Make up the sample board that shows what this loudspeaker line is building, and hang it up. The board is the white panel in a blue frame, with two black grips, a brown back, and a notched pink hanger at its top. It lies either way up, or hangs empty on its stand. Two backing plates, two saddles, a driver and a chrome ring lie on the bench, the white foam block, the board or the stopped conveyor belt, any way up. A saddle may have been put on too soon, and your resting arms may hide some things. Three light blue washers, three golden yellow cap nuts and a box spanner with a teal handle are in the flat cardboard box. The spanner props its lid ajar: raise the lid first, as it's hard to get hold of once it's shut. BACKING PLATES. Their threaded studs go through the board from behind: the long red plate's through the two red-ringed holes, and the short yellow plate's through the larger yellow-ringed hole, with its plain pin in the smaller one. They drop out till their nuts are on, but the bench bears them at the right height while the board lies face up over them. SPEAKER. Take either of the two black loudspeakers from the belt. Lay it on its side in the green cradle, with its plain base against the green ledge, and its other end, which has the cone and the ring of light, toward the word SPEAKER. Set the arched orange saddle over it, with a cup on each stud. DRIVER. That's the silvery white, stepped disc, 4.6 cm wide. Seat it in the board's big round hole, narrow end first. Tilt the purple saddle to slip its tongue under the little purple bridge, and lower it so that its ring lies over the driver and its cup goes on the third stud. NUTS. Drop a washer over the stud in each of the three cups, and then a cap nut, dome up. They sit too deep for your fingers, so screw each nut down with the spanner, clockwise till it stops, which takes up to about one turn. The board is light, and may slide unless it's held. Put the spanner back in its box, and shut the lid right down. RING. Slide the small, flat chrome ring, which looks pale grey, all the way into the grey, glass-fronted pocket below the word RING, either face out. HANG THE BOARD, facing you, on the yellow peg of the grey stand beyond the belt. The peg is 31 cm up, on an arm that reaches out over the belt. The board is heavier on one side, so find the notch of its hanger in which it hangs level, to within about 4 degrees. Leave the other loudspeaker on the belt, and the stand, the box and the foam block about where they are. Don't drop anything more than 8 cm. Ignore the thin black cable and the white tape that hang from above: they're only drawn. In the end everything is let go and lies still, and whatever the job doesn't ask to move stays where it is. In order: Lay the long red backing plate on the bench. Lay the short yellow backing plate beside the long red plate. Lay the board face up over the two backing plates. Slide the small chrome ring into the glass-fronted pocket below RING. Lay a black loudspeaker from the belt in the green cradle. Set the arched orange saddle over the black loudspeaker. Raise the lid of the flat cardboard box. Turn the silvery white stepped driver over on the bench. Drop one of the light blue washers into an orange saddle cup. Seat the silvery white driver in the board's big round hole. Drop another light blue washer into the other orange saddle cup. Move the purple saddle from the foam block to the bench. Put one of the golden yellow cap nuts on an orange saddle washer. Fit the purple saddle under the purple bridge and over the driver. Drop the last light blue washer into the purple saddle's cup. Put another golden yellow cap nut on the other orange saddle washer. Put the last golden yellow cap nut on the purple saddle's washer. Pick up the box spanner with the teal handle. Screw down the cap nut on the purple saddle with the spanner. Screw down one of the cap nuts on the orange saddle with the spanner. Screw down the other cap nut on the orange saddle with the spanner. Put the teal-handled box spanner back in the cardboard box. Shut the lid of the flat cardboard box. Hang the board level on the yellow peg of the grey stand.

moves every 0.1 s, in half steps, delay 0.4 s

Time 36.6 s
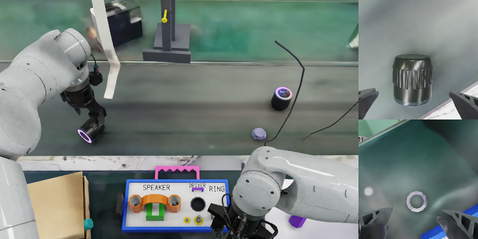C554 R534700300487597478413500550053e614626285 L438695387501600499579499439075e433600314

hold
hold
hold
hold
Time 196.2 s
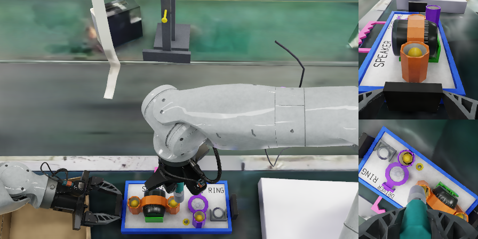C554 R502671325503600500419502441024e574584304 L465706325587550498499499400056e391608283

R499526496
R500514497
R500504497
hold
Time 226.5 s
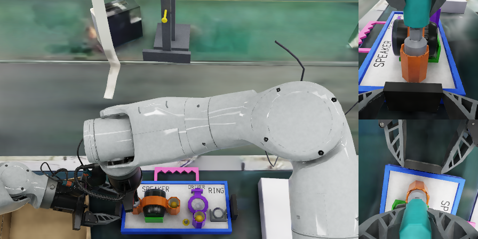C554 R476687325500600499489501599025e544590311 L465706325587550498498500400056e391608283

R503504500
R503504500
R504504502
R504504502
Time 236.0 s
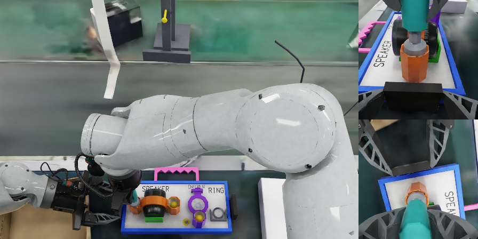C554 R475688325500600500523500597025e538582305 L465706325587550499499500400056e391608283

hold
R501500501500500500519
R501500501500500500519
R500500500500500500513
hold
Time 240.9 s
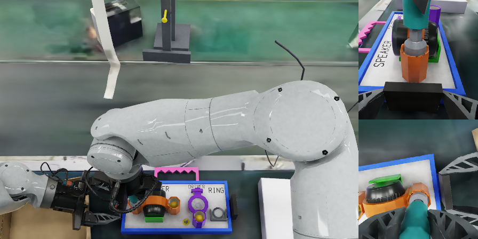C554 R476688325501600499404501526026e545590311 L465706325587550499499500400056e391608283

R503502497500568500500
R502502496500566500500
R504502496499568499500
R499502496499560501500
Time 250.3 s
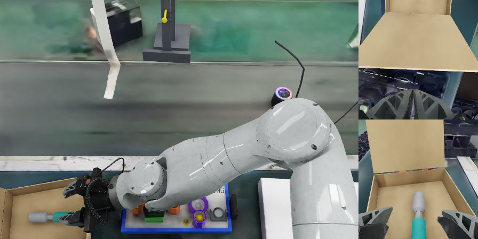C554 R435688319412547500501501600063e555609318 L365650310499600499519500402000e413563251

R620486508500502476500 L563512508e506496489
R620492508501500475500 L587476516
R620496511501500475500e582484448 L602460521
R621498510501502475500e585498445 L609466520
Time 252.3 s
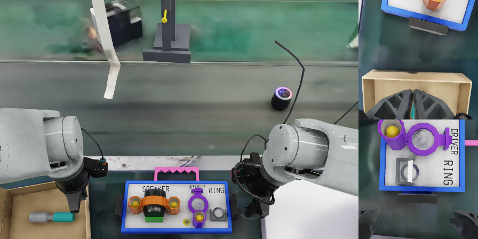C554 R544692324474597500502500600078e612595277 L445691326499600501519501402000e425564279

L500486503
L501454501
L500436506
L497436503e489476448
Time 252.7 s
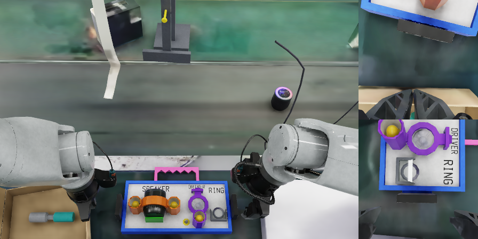C554 R544692324474597500502500600078e612595277 L448702325499600499518499402000e423570287

L497460503e486488467
L503486503
hold
hold
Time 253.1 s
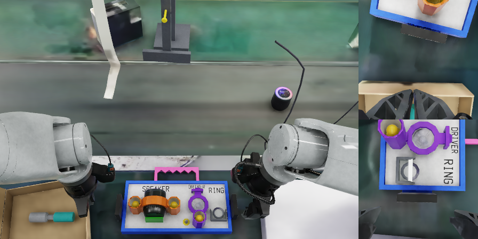C554 R544692324474597500502500600078e612595277 L448693325500600499518499402000e423567283

hold
L479474495
L454450490
L431432492
L417426488
L407430489e468496408
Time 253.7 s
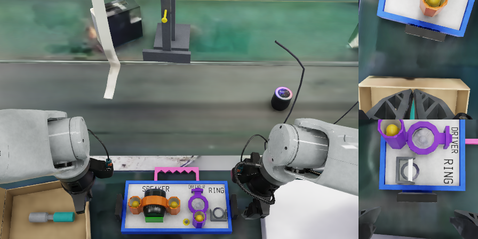C554 R544692324475597500502500600078e612595277 L447689325499600499518499402000e421565278

L401434492e468504416
L401440489
L396444488
L393448485
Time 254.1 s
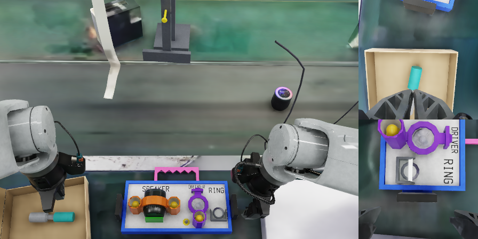C554 R544692324475597500502500600078e612595277 L433677322499600498517498401000e418562263

L393450485
L393450485e477518459
L392450484e474520467
L392452487
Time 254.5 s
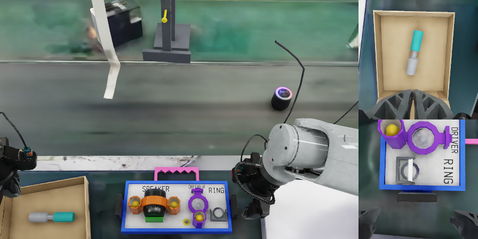C554 R544692324475597500502500600078e612595277 L413666318499600498517498401000e413563249

L390454485
L386466484
L385474482
L396490483
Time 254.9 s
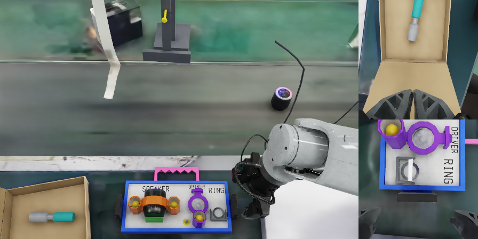C554 R544692324475597500502500600078e612595277 L392656315500600498517499401000e410566242

L409502485e487510525
L448506490e497500521
L479502495
hold
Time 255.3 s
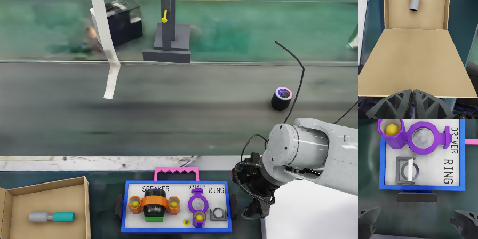C554 R544692324475597500502500600078e612595277 L370650311500600499517499401000e406569242

hold
hold
hold
hold
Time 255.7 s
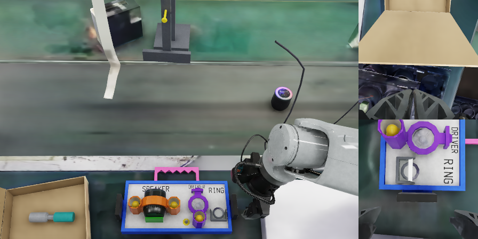C554 R544692324475597500502500600078e612595277 L362651310500600499518499402000e404570245

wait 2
L503536500
L506572500
L524584497
L537570499
L562520506
L583480509
L601462520
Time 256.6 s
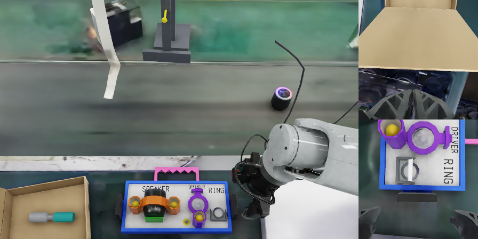C554 R544692324475597500502500600078e612595277 L362659310499600500518501402000e404571245

L612468521
L619482520
L621494521
L619514520
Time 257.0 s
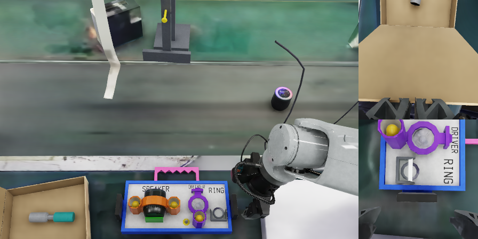C554 R544692324475597500502500600078e612595277 L375661312499600500519500402000e406569245

L618528518e502498517
L612546515e490506531
L610558515
L599574511
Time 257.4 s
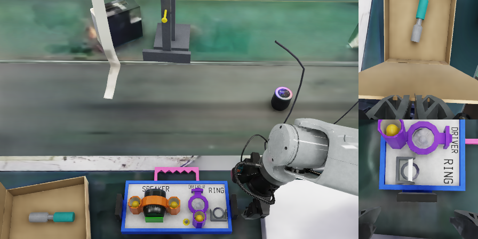C554 R544692324475597500502500600078e612595277 L398658317500600500520500402000e412564245

L590586508
L576598504
L565606501e468546587
L548600497e467552580
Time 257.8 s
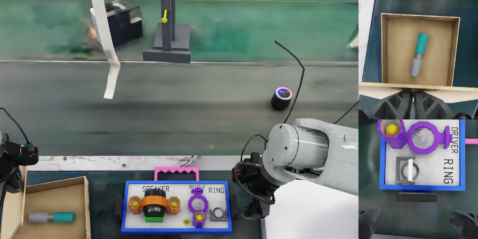C554 R544692324475597500502500600078e612595277 L419667321499600501520501402000e412564252

L539592492
L523576493
L516564491
L506540495
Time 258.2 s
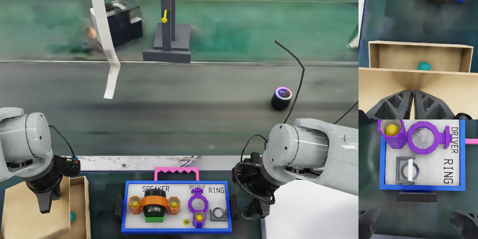C554 R544692324475597500502500600078e612595277 L433686324499600501519501402000e408570267

L502524496
L500486500
L501454501e493486466
L500438503e494480454
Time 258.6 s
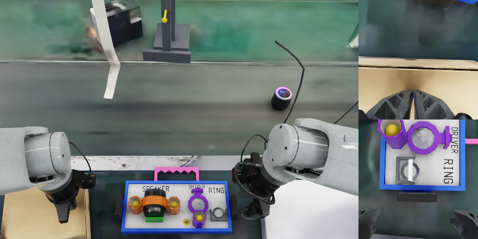C554 R544692324475597500502500600078e612595277 L437700323499600500518500402000e406577278

L503436503
L501460501
L499486501
hold
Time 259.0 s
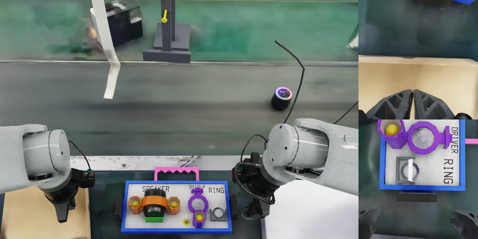C554 R544692324475597500502500600078e612595277 L437697323499600499518499402000e405576277

hold
hold
hold
hold
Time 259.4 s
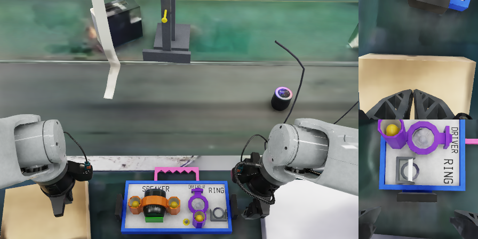C554 R544692324475597500502500600078e612595277 L437690324500600500518500402000e405574272

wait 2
L528504502500506492540
R499500501 L555506505500514482540
L583508506500520473540
L593510511503522470540
L586510509504520472535e480538526
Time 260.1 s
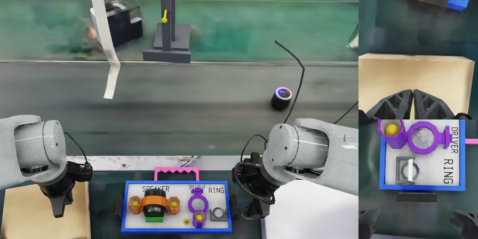C554 R544692324475597500502500600078e612595277 L438690324500600500518499402005e405574272

L572508508503516476521e480536523
L541504507502508487507
L512500505
hold
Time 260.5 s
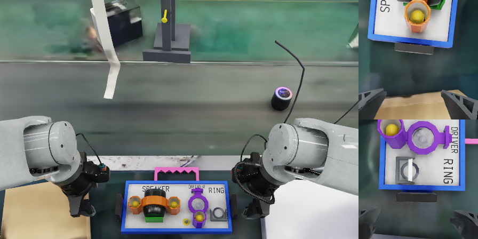C554 R544692324475597500502500600078e612595277 L453692324518598499504498400065e403578276

hold
hold
R494520500 L507520502
R489540499 L513542502
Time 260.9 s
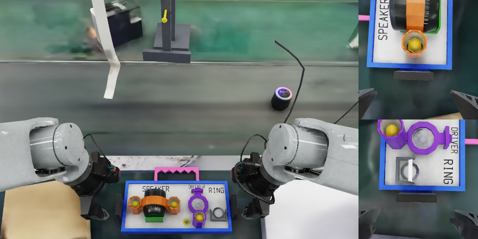C554 R544692324475597500502500600078e612595278 L460693325525597499498499400078e401582279

R486554494 L516556497
R486558494 L516558497
R489552494 L514550498
R490542495e496528522 L511540498
R495522497e501522510 L507522499e498520515
R497508497 L503508500e496512504
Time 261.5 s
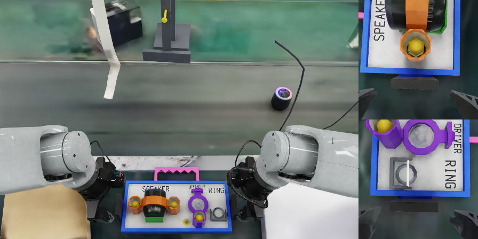C554 R542700325475597501502499600078e611597282 L463701326525597500498500400078e402585284

hold
hold
R500500500500498500460 L501500501500500500460
R500500500500498500460 L501500501500500500460
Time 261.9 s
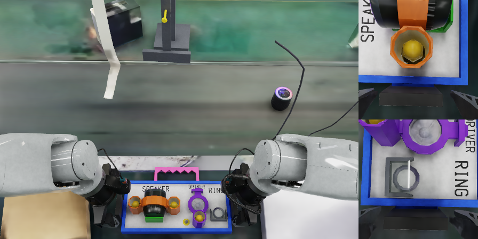C554 R540707324475597500502500600078e610601286 L464707325525597499498500400078e403589289

R499500499500500500460 L500500500500500500460
R500500500500500500460 L500500500500500500460
R500500500500500500460 L500500500500500500460
R500500500500500500460 L500500500499500499460
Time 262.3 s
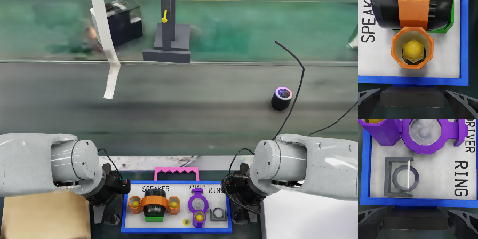C554 R540707324475597500501500600061e610601286 L465707325525597499498500400061e403589289

hold
hold
hold
hold
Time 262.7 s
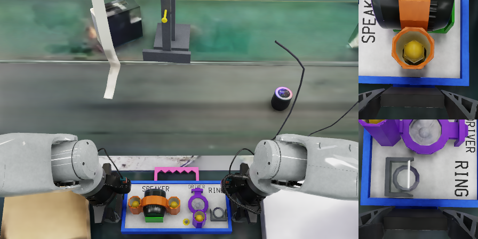C554 R540707324475597500501500600056e610601286 L465707325525597499498500400056e403589289

R500466500 L500464500
R500430500 L499430501
R500410533518500500490 L498414534518500500490
R497412556534500499490e521494457 L497416559533500500490
R495426569540502499490e519504467 L496430573540500499490
R493438570540502499490 L493444576541502498490e470512460
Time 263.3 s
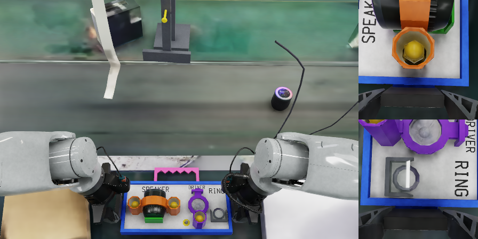C554 R540703323474597499501502600056e610600284 L465703324526596497498498400056e402588286

R495444569540502499490 L494450575541502498490e469522469
R496446571541502498490 L497450575541500498490
R496450571541502498490 L497452578541500498490
R496452571541502498490 L496454576540500499490
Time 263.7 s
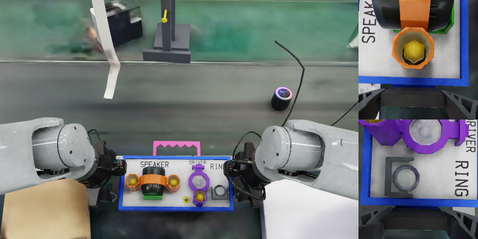C554 R540688334476595519502481598056e613598277 L464688336527595518497519402056e399584277

R496454571540500499490 L496458576540502499490
R496458571538500498490 L496460576540502497490
R496462571538502498490 L496464576540502497490e487530506
R496466571540502497490 L497466578540500499490e489530515
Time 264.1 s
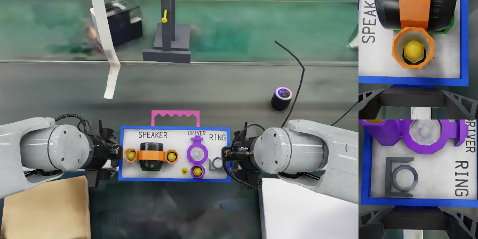C554 R539678348477586546503453588056e614599276 L463679351528585544497546411056e394587272

R496470573538502498490 L498468579540500499490
R496474573538502498490e491524532 L497470581540502497490
R496478573540502499490e489528536 L497474581540502497490
R496482573540502499490 L497476581540502499490
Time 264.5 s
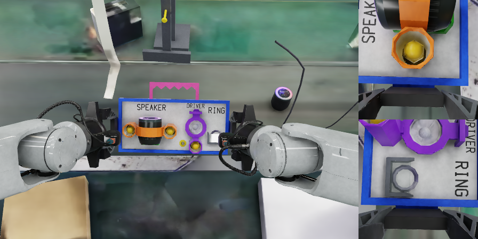C554 R538671361478572566502433574056e614599277 L463672364530572563497567425056e393591272

R496482576538502498490 L497478581538502498490
R496482579538502498490 L497480583538502498490
R496484579538502498490 L497480583538500498490
R498484579538502498490 L498480585540500499490e522544558
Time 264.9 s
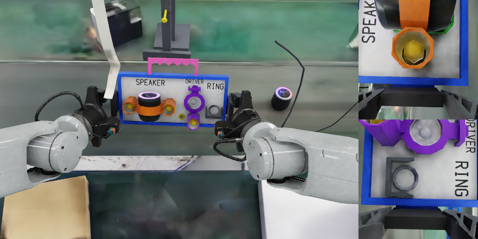C554 R537664377480548586502413549056e611604284 L462666383532548582497587451056e393596279

R497484575536502498490 L498480579537502499490e523548552
R496486568533502498490e472548538 L497482572534502499490
R498492540520500498490e486534520 L498488542520500498490
R501500513506500500490 L502494514507500499490
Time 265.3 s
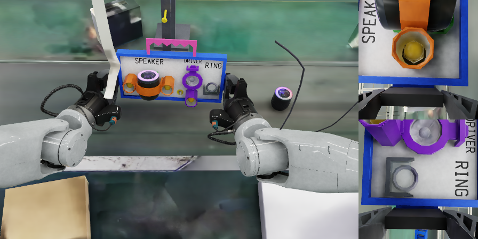C554 R537661393482523596501403523056e606609293 L461661399533523591498597476056e397601289

R501494501 L501492501
R500490503 L500488503
R500490503 L501488504
R500490503 L501488504
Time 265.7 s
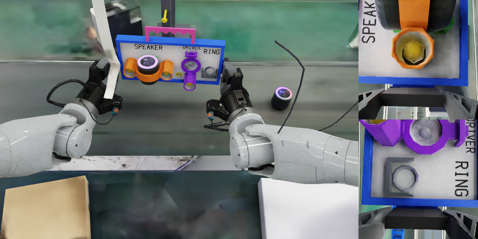C554 R536659403483507598500400507056e602616300 L461660410534507594499600493056e401608297

R501492501 L500488503
R500496500 L501492501
L501494501
L500494500
hold
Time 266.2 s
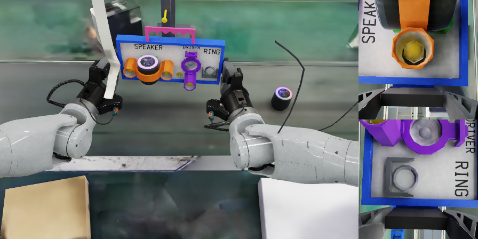C554 R536659403482506598500400506056e602616300 L461660410534506594499600493056e401608298

hold
hold
hold
R504504531 L504500531
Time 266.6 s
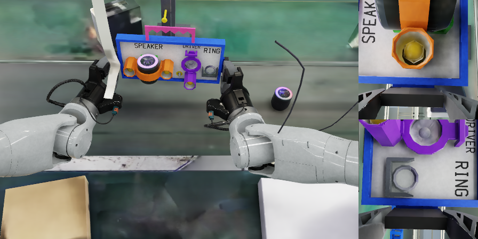C554 R536658403483506598500400506056e602616300 L461659410534506594500600494056e401608297

R506504564 L508500563
R509502570 L509500570501500501490
R508504560 L506502561
R507506556e479520519 L505504554
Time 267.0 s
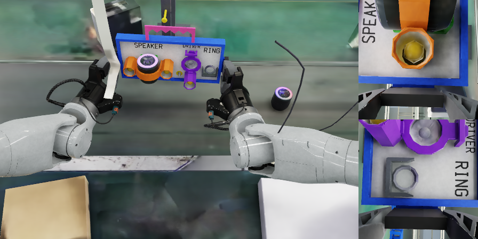C554 R536658404482506598500400506056e601616300 L461659411534506594500600494056e402608298

R505506554e478522520 L504504555
R504506531 L502502533
R501506510 L499504511e512496508
R499506501 L499504501e505494503
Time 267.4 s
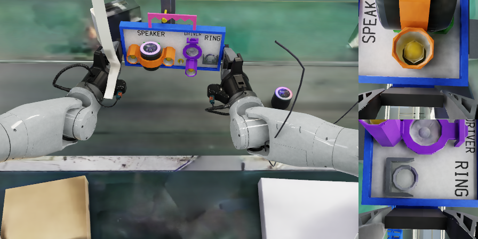C554 R537658417482505598501400505056e597616304 L462659423534505594500600495056e409610305

hold
hold
hold
hold
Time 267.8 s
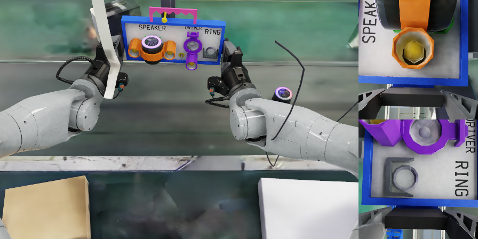C554 R538658422482505598501400506056e594618306 L463659429534505594500600495056e412611308

R500510500503500500490 L501510501
R500520500 L500518503
R500526500 L499526501501500501490
R499524501503500500490 L500526500
R500514500 L500518500e514502509
R500506500 L500510500e511496506
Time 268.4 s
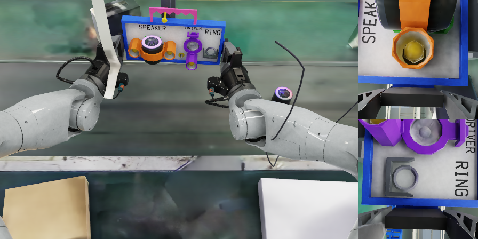C554 R538660422483505598501400505056e594619306 L463660429534505594499600495056e413611308

R501504499 L501508499
R501504499 L500508497
R501504499 L500508497
R501504499 L501508499
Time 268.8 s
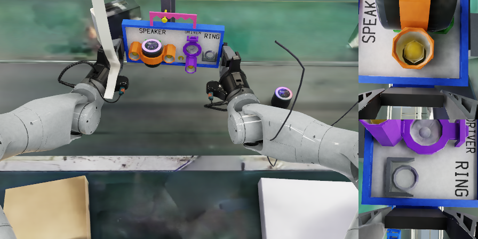C554 R538663423483503598501400503056e593622307 L462662429534504594499600497056e415613310

L501508499
L501508499
L501508499
L501508499
L500506497
L500506497
L501506499
L501506499
L500506497
L500506497
L500504497
L501504499
L501504499
L501504499
L501504499
L501504499
L501504499
L501504499
R500502500499500499524 L501504499500500500524
R500502500499500499524 L501504499500500500524
R500500500500500500520 L500502500500500500521
R494486503 L498486504
R494488503 L497484505
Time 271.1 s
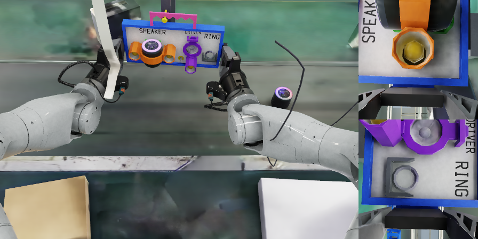C554 R538663423483503598501400503057e593622307 L462662429534504594499600496057e415612310

R496492501 L497488503
R497494500 L497492503
R499494501 L499496501
R499496501
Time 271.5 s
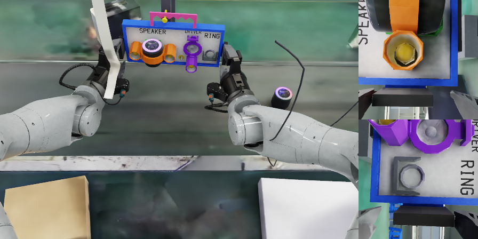C554 R538664422483504598501400504078e593622307 L463664429534505594498600495078e415613310

hold
hold
hold
R503498479 L491498481
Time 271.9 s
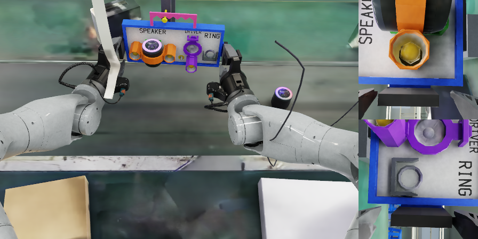C554 R538664422483504598501400504078e593622307 L463663429534504594498600496078e415612310

R508496458 L484496461
R512498441 L481498442
R514496434 L482498435
R511496437 L484498440
R510498443 L485500444
R506500468e523508477 L492500467
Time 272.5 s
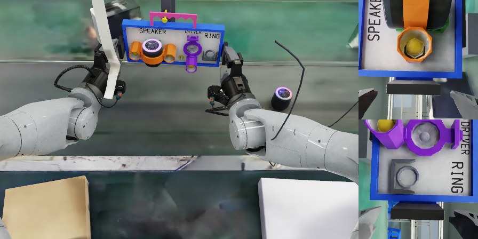C554 R539662417483503598501400503078e596621305 L460662424533504594498600497078e411611307

R503502489e512510489 L499504487
R503506497 L503502497
R500508497 L503504497
R500506497 L503504497
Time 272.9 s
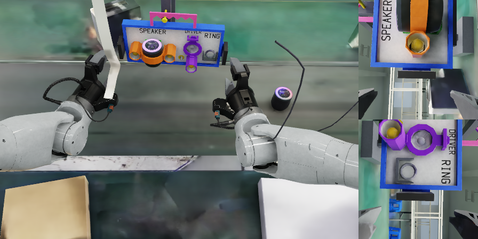C554 R541661406482503598501400503078e603620299 L456661414534504594498600497078e404607301

R500504497 L503504497
L501504499
hold
hold
